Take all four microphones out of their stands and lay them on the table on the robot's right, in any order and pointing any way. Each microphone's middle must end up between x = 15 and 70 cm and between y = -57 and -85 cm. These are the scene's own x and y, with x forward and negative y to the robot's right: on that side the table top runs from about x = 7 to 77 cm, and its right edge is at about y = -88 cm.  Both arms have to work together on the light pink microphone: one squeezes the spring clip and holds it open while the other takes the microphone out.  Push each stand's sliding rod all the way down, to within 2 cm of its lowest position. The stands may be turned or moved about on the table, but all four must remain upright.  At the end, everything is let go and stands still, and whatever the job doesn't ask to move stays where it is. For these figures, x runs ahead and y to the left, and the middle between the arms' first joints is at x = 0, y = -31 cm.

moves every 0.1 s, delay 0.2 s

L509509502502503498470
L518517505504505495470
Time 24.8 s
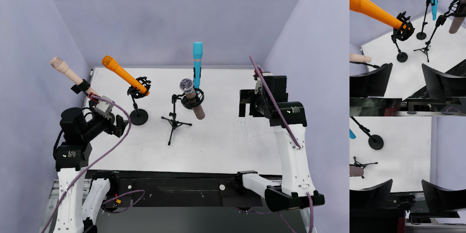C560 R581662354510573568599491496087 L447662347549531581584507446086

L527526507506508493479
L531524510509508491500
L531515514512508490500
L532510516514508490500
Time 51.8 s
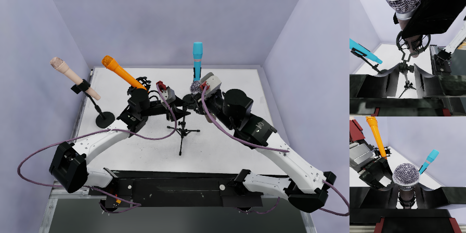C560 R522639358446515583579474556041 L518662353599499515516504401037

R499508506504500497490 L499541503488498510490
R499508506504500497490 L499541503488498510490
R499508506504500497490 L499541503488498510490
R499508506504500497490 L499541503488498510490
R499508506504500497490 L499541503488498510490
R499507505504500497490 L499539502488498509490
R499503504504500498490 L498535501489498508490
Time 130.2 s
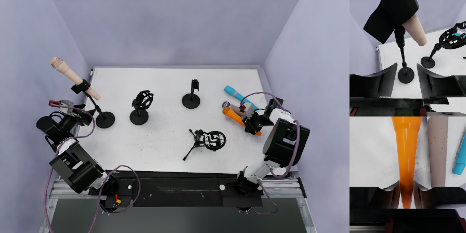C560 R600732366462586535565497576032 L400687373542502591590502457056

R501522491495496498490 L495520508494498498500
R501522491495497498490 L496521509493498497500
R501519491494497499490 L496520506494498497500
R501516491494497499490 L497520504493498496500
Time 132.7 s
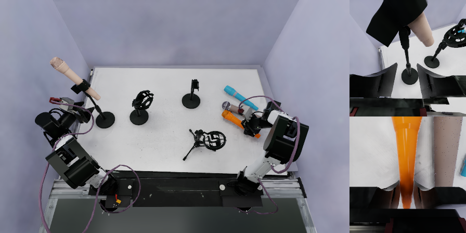C560 R601739365463587534564497577032 L398688376543503590590506457056

R500504495497498499490 L499517500494498495500
R500504495497499499490 L500516500494498496500
R500505495497499499490 L500516499494498496500
R500505495497499499490 L500515499495498496500
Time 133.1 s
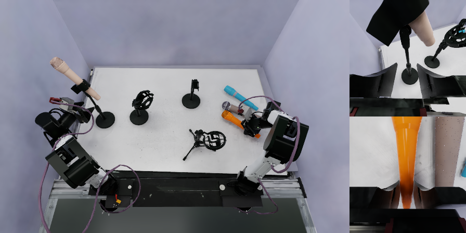C560 R601739365463587533563497577032 L398688377543504590590505457056

R501505495497499499490 L500513499495499496500
R501505495497500499490 L501513499495499496500
R501505495497500499490 L501513499495499496500
R500502495497499499490 L503516507496499497500
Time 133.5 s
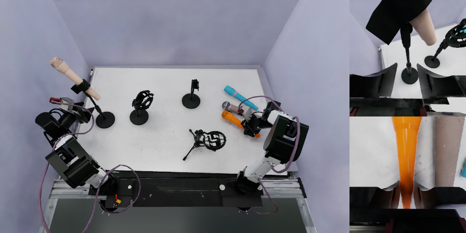C560 R601739365463586533563497578032 L398689377542504591590504458056

R500499495497499499490 L505519513496499497500
R500499495497499499526 L509520522496499497500
R501499495497500499526 L509518526497498498500
R501490496497500500525 L507512525498497499500
R500481495497500500500 L503508523498496499500
R501465499 L499506515498496499500
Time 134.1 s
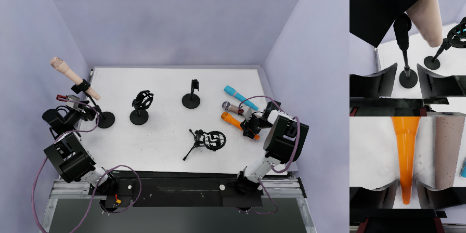C560 R601739365463587532563498578056 L402693383545505589589503455056

R502452503 L497506508498496498500
R502454504 L496508503497497498500
R501451502 L498509499497497498460
R500452497 L500510497496498497460
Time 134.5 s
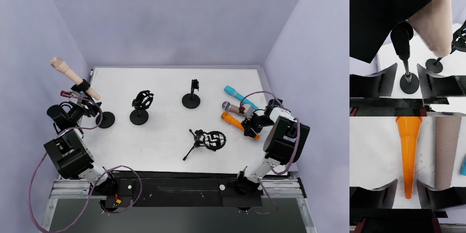C560 R600734364461588529563502578057 L403693387544505590590504456056

R499460497 L500510496496498497460
R500460498 L500510496496498497482
R499463497 L500510496496498498489
R499471497 L499510497497498500490
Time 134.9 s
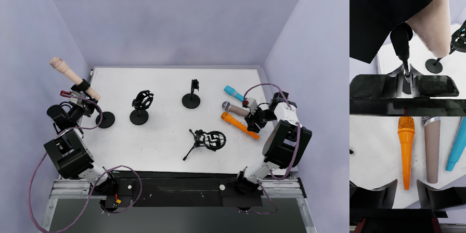C560 R601721365462587530563500578057 L403693387544504590590503456011

R500478498 L499510497498498500490
R499485498 L504502492501496503490
R500488499 L510493487505494505490
R501488501503500498500 L521490479506491506491
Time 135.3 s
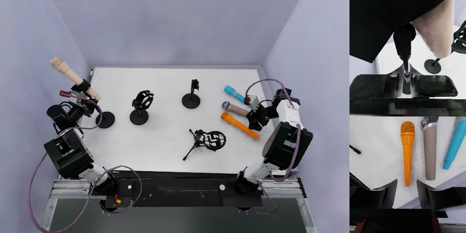C560 R601716364461588529563502578057 L403693387544504590590501456010

R502488502503500498500 L529487473507490506491
R502488503503500498500 L526487479506492505491
R501488503503500498500 L525485479507491504491
R502488503503500497500 L522482480508489504491
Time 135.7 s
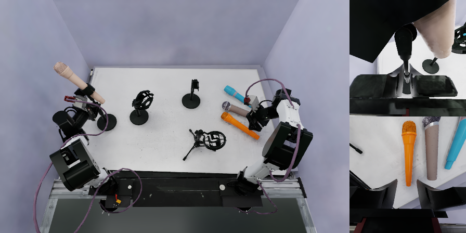C560 R600716363461588528563503578057 L410692380538504592592504462010

R502488503504500497500 L515481483509488504491
R502488503504500497500 L520479481509488503491
R502488504504500498500 L521478482509487502491
R502488503504500498500 L515479485509487502491
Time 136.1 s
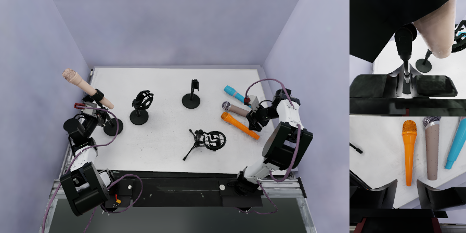C560 R601716363461588528563503578057 L420691373533503594594504467010

R502488503504500498500 L518478483509487500491
R502488504504500498500 L517479484509486498491
R501488504504500498500 L510482486508485498491
R501488504504500498500 L515481485508485496491
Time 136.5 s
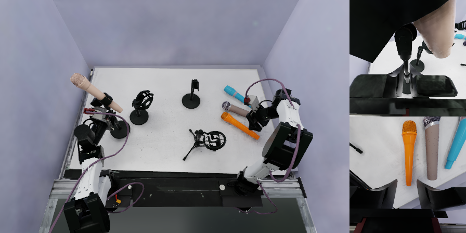C560 R601716363461588528563503578057 L429689368530501595595505470010

R501488504504500498500 L514481486507483494491
R502488504504500498500 L506481489507482495491
R502488504504500498500 L510482488507482494491
R502489503503500498500 L507483490506479492491
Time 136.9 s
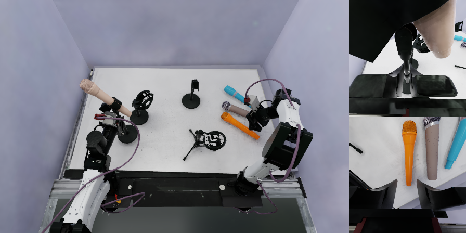C560 R601715363461588528563503578057 L442690361525502597597503475010

R501490503503500498500 L502482493507479493491
R501491503503500498500 L508482492506481492491
R502491503503500498500 L507483494505478491491
R502491503503500498500 L504483497505479492491
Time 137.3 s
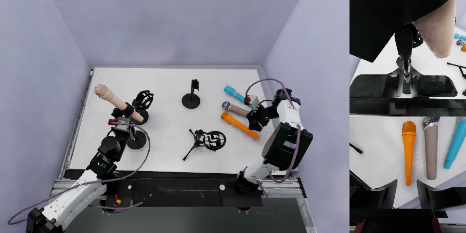C560 R601715363461588529563502578057 L452693355522506597598502478010

R502492503 L513483496505482492491
R502492503 L516486495503482492491
R502492503 L513488495503484494491
R502492503 L521488494503486493491
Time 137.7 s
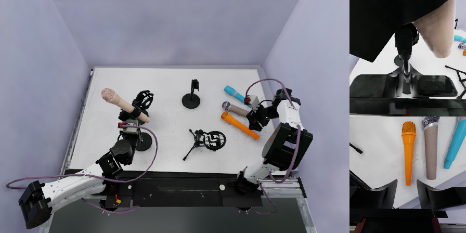C560 R601715363462588529563502578057 L459693353510505599599502490010

R502492503 L525491496502487494491
R502492503 L520491497502487494491
R502492503 L527491497502489494491
R502494502 L529492497502490494491
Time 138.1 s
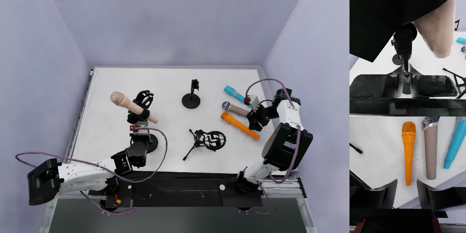C560 R601714363462588529563501578057 L468693351501506600600503499010

R501497501 L524491498502490495491
L529491499502491495491
L530491501502491495491
L524491502502491496491
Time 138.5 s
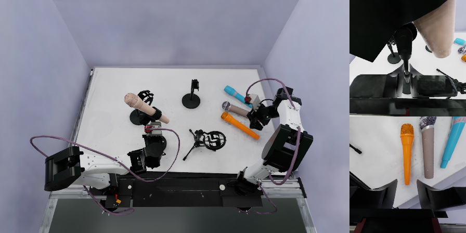C560 R601713364463588531563499578057 L480693350497506600600502503010

L528491503502492496491
L526491504502492497491
L523490504502491498491
L522491505502493499491
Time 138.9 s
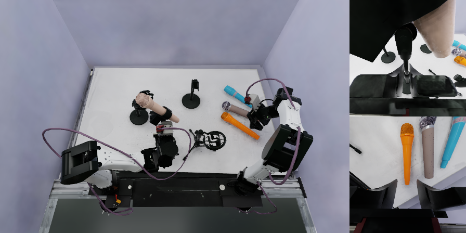C560 R601713364463588531563499578057 L491694351495506600600501505010

L516492504502493500491
L512493504502493501491
L510493504501493501491
L505494502501494501491
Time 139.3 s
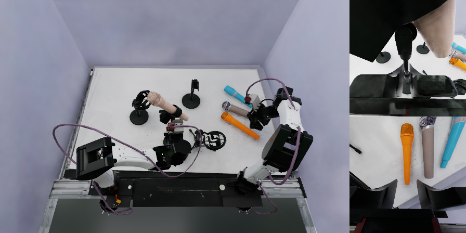C560 R601713364463588531563499578057 L500694353493506600600500507010

L502496501501495502491
L500498501501495503491
L500500501501496504491
L502501501500496504491
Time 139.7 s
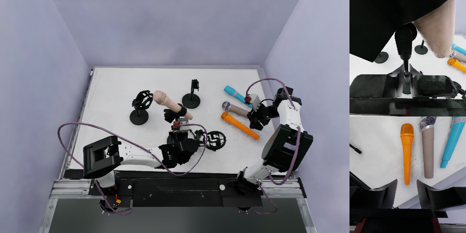C560 R601713364463588531563499578057 L505694354492506599600500508010

L501503501500497505491
L501504501499498506491
L499504501500498506491
L497504500500498505491
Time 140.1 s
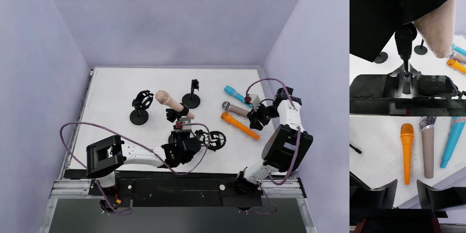C560 R601713364463588531563499578057 L506694354491506599600501509010

L497504499500498505491
L497504499499499505491
L496504499499498505491
L496504500499498505491
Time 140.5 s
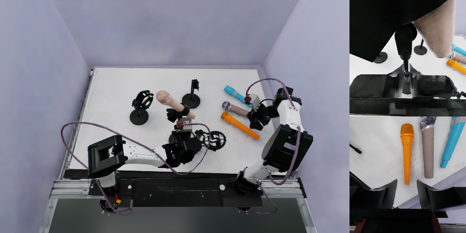C560 R601713364463588531563499578057 L507694355491506599600500509010

L496504499499499506491
L496504499500499506491
L496504499500499506491
L496504499500499505491
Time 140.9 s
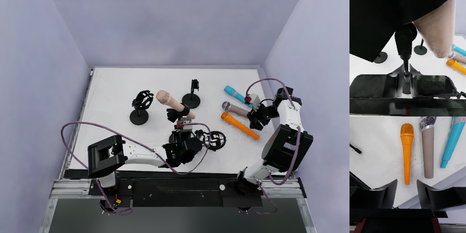C560 R601713364463588531563499578057 L507694355490506599600500510010

L495505499499498505491
L494505499499498505491
L494505499499498505491
L495504499499499505491
